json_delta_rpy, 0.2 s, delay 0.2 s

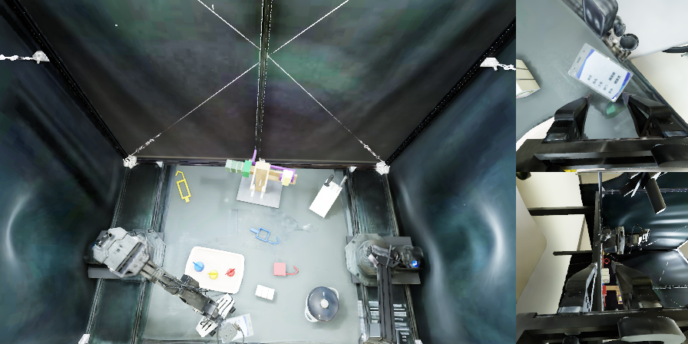R -383 -116 6, 40 92 -1, 1 0 100, 26. L -233 107 13, -28 -31 -91, -74 67 0, 61. Camera -205 21 1227, 44 -2 -90, 1 -100 3

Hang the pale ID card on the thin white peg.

{"right": {"grip": 0.41}, "left": {"position": {"x": -0.3, "y": -0.4, "z": 0.3}, "grip": 1.00}}
